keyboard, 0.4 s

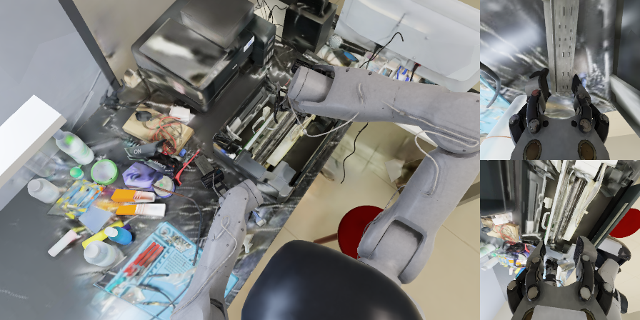R 145 945 510, -9 95 29, 93 18 -30, 57. L -31 1162 284, -14 97 20, 82 0 57, 42. Camera 1194, 0 94 35, 100 0 0

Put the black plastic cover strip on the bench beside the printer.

R> d98 f6 w23 e15 j4 L> d1 f13 s2 x42
